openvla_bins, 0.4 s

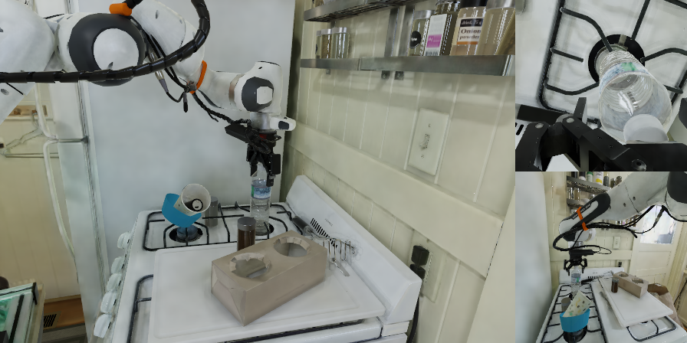R 12 30 988, -5 94 32, -53 -30 79, 86. Camera 510, 5 -94 -32

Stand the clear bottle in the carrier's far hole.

128 127 128 128 130 128 97
